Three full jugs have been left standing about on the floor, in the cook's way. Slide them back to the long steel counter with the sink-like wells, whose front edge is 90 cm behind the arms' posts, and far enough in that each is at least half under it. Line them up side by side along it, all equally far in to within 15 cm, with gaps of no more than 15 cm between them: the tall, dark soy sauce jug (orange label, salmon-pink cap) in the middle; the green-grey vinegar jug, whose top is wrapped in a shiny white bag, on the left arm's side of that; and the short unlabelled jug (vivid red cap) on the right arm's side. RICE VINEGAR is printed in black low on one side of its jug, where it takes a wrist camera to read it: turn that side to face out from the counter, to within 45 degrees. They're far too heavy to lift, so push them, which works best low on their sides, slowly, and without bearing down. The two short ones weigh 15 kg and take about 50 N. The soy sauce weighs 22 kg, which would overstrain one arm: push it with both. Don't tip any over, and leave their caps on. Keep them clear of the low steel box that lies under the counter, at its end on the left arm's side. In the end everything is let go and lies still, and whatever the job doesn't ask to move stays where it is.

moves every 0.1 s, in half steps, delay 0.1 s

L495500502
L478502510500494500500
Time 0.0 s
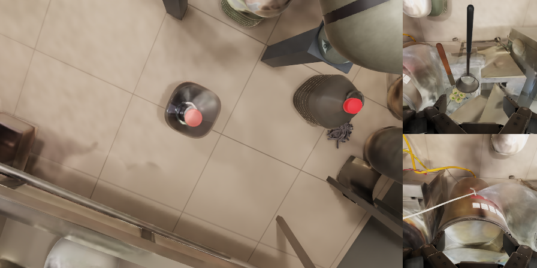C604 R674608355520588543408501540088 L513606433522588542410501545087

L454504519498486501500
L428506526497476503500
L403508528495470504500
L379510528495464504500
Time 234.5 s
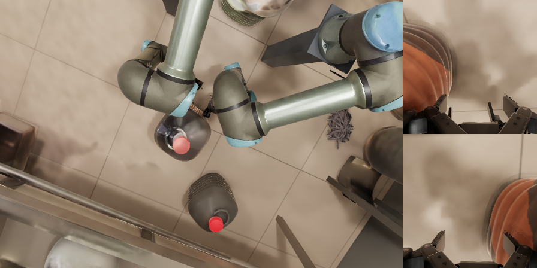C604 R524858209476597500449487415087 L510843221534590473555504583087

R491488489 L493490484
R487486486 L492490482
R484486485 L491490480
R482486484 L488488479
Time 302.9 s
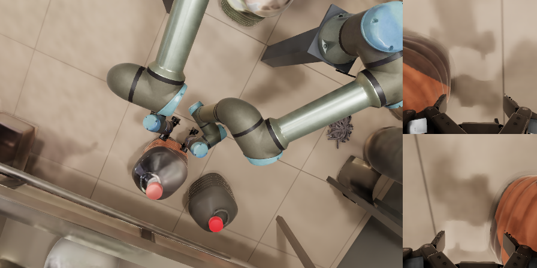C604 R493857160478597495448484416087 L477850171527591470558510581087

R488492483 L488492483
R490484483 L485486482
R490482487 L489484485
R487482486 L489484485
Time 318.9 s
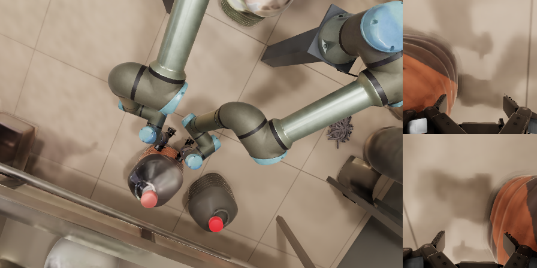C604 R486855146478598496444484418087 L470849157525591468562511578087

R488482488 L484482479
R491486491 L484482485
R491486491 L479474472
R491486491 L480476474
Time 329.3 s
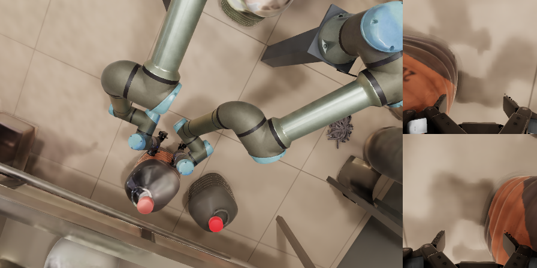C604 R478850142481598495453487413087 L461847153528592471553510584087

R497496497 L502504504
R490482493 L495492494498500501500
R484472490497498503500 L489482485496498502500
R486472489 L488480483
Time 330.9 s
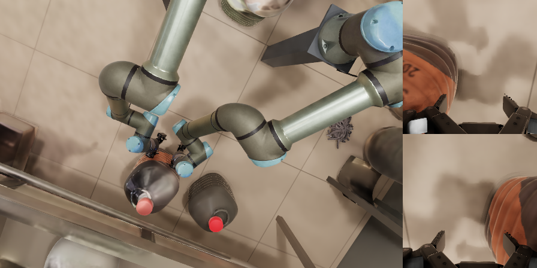C604 R477845141481598496454487412088 L459843151528592472552510585087

R500500500 L500500500
R507520515 L510514513
R505518511 L504510505
R505512506 L505510506
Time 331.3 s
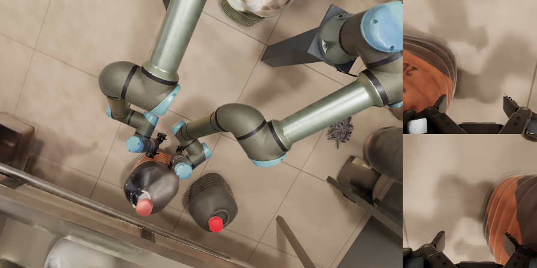C604 R476844140481598496454487412088 L459843151528592472552510585087

R503504503 L503504501
R506514504498500501500 L504512505498500501500
R510528507 L507522506
R510538508499502503500 L509530505498502501500
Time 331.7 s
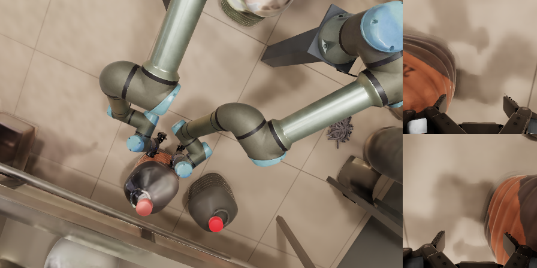C604 R477846141481598495454486412088 L460845151528592471552511585087

R510538508 L508530503
R510538508499502503500 L509530505498504501500
R512536508 L507528506
R505524498 L502518499
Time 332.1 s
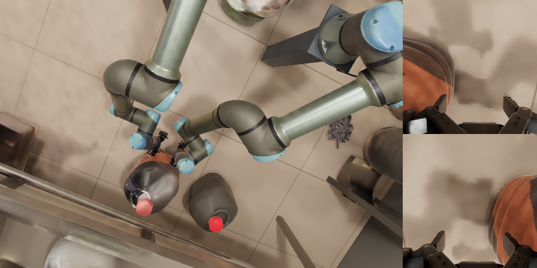C604 R478853142479598494453485413088 L461850152527591469554512583087

R498510490 L495508489
R493494485 L492494486
R493486485 L492488486
R495486489 L491486491
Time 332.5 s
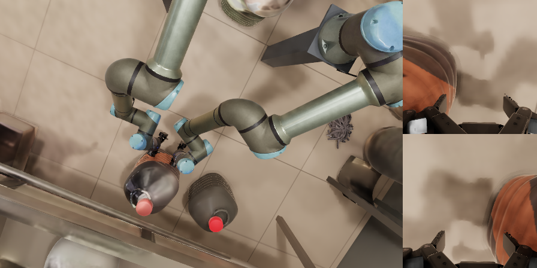C604 R477853140479598494453485413088 L460850150527591470554512583087

R492486488 L491486489
R496488491 L491488491
R496486491 L492488488
R496486491 L490484487
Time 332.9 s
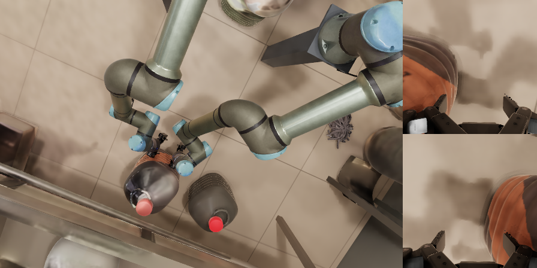C604 R476850139479598494453485413088 L460849149527592470554511584087

R496488491 L488482483
R496486491 L484474474
R492484488 L484474474
R492484488 L481468471
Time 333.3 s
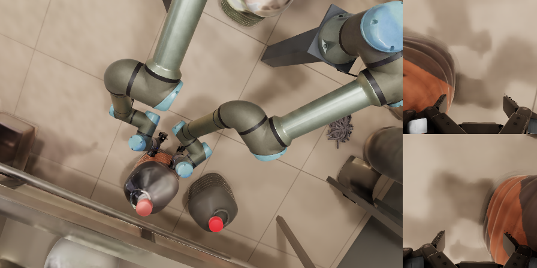C604 R476849138480598495453486413087 L460848150527592471554510584087

R492484486 L481470471497500503500
R500500500500500500500 L500500500500500500500
R500500500 L500500500
R509516511 L509512516
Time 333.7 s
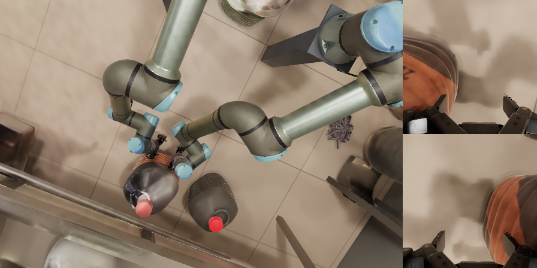C604 R476848138480598495453486413087 L459847148527592471554511584087

R503514507 L505504511
R508512507
R503504503
hold
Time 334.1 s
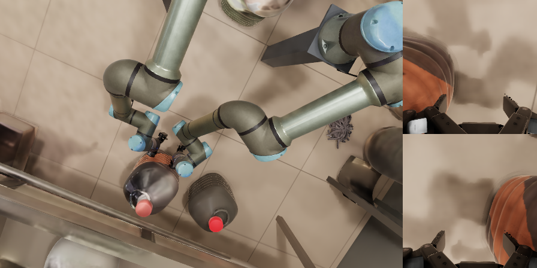C604 R476850139480598495453486413087 L460848150527592471554510584087

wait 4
L485492507505504498500
L450466525518516492500
L403428557534532483500
L370386592548548476500
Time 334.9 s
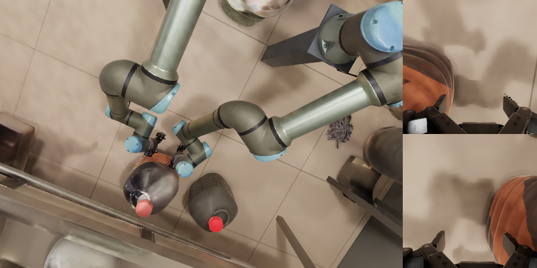C604 R476850139480598495453486413087 L455844153529593476559502581087

L366356626555554471500
L382336648557556470500
L412336654553552472500
L442358638546542475500
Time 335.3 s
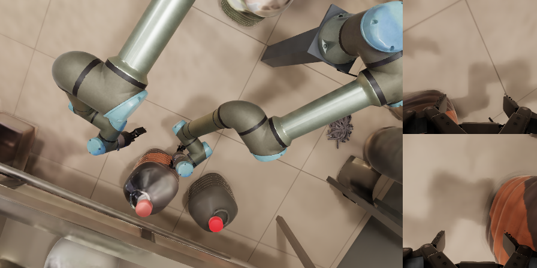C604 R476850139480598495453486413087 L432818176541591496579466551087

L469406593530526484500
L487458543512512492500
L498490510
hold
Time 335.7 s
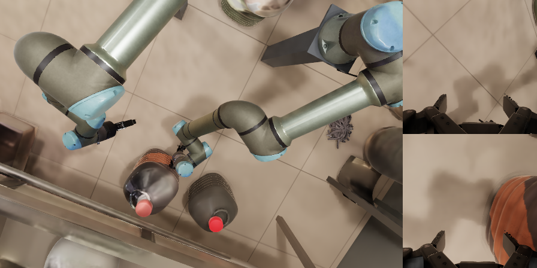C604 R476850139480598495453486413087 L427802192550587505582451531087

hold
hold
L484488507500502500500
L438454528500512500500
L378406564499524503500
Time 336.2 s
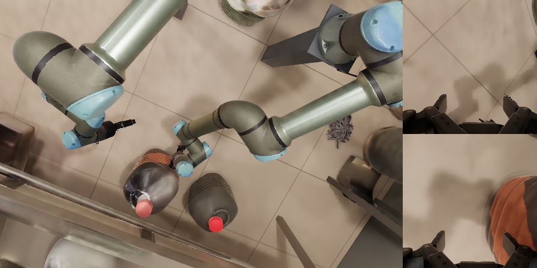C604 R476850139480598495453486413087 L425801192550586504582451530087

L327360607497538503500
L303328652496546506500
L370382611497532503500
L379376636497536503500
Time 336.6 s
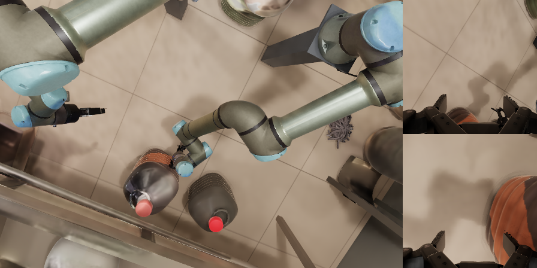C604 R476850139480598495453486413087 L392773215547588489588454509087

L382360676499544503500
L398374658499538503500
L427384660500536504500
L448384681500540504500
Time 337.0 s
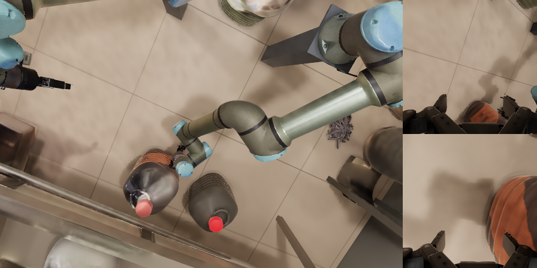C604 R476850139480598495453486413087 L376754239542588480589455491087

L448352734499554507500
L480382693498546505500
L498416646500534504500
L505450590499522503500
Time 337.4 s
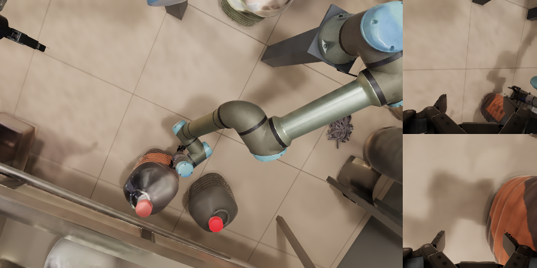C604 R476850139480598495453486413087 L369729278531589467584458464087

L505480540500508500500
L502498510
hold
L504504498
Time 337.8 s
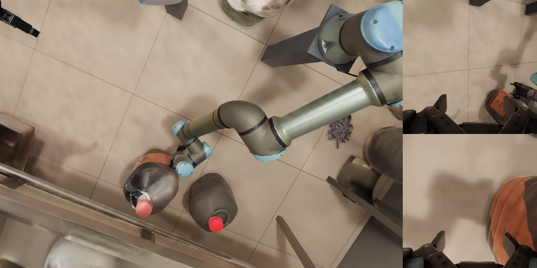C604 R476850139480598495453486413087 L370726283529590466582459461087

L502504499
hold
hold
hold
hold
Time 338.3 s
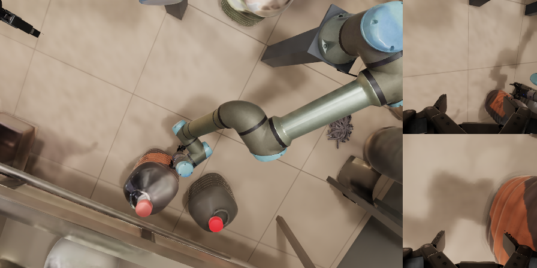C604 R476850139480598495453486413087 L370727283529590466582458461087

R514506496
R554518484503498497500
R614536470506496493500
R676552462508494490500
R723556463509492487500
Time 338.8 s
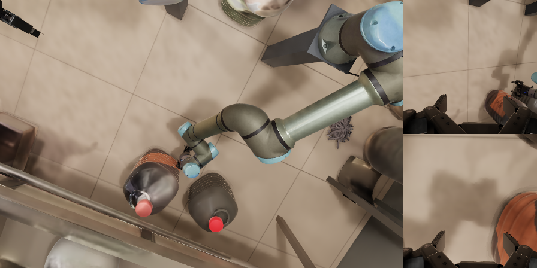C604 R495857135484599498454491412087 L370727283529589466582458461087

R767560478513490485500
R798556504518488485500
R815550538520488486500
R699526533515492493500
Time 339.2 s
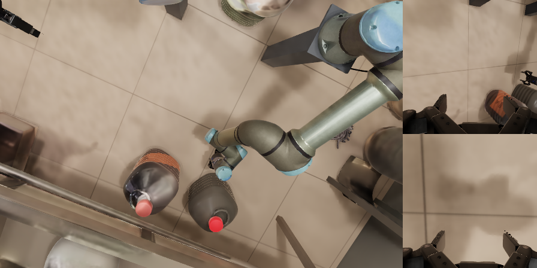C604 R541867135493600506459503409087 L370727283529589466582458461087

R698518555515492493500
R721510587518490496500
R696508578515490495500
R670496594517492499500
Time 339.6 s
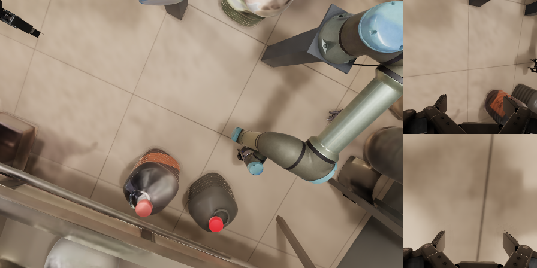C604 R583872149497598517465515407087 L370727283529589466582458461087

R676488622520490500500
R724478680527486501500
R680468675521486504500
R639460661520490504500
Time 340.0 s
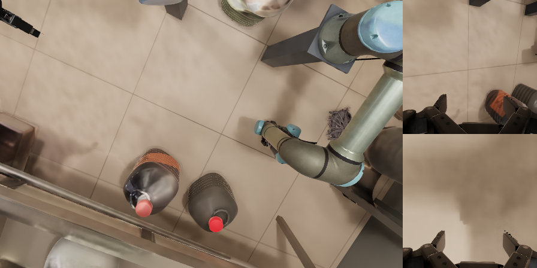C604 R622869179495595532473529408087 L370727283529589466582458461087

R602460638515490504500
R567466604511492504500
R537478562506494504500
R514488522
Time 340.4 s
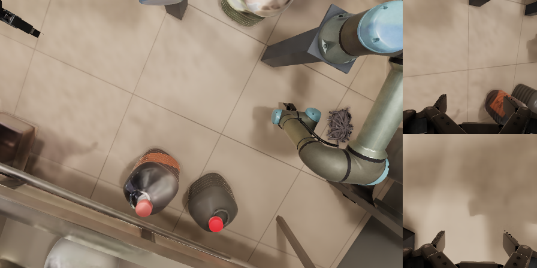C604 R636864200491592539476536410087 L370727283529589466582458461087

R503494501
R500496496
R498498495
R499498492
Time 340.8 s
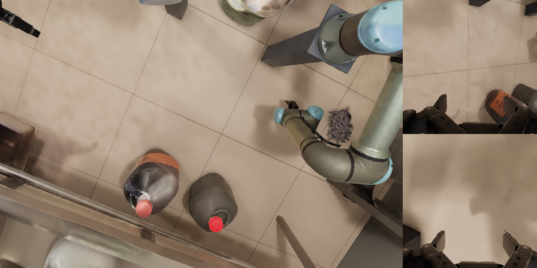C604 R637863202490591540477537410087 L370727283529589466582458461087

R499498494
R499498494
hold
hold
R505500502
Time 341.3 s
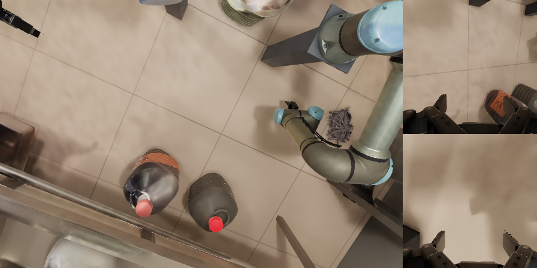C604 R637862201490591540477537410087 L370727283529589466582458461087

R520502511500496500500
R542504525500492500500
R564508546503486501500
R581512569503482501500
R593512585503478503500
